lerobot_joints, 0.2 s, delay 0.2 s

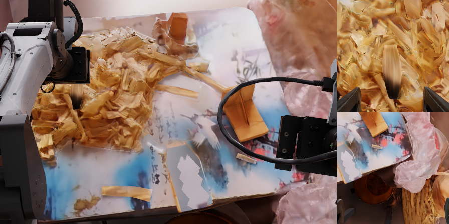R joints -12 76 97 -84 -7 -10, 275 -199 309, 47 2 -88, 0 -100 -2, 98. L joints 12 114 97 -45 0 0, 481 260 134, 45 9 -89, 20 -98 1, 61. Camera -32 -36 818, 55 9 -83, 16 -99 0
{"right_j1.pos": -12.2, "right_j2.pos": 76.5, "right_j3.pos": 97.3, "right_j4.pos": -83.5, "right_j5.pos": -6.7, "right_j6.pos": -10.4, "right_grip.pos": 100, "left_j1.pos": 11.9, "left_j2.pos": 113.9, "left_j3.pos": 96.9, "left_j4.pos": -45.4, "left_j5.pos": 0.4, "left_j6.pos": 0.1, "left_grip.pos": 62}

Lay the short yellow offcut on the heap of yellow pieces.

{"right_j1.pos": -12.2, "right_j2.pos": 76.5, "right_j3.pos": 97.3, "right_j4.pos": -83.5, "right_j5.pos": -6.7, "right_j6.pos": -10.4, "right_grip.pos": 100, "left_j1.pos": 11.8, "left_j2.pos": 112.0, "left_j3.pos": 96.0, "left_j4.pos": -48.0, "left_j5.pos": -0.1, "left_j6.pos": 0.0, "left_grip.pos": 63}
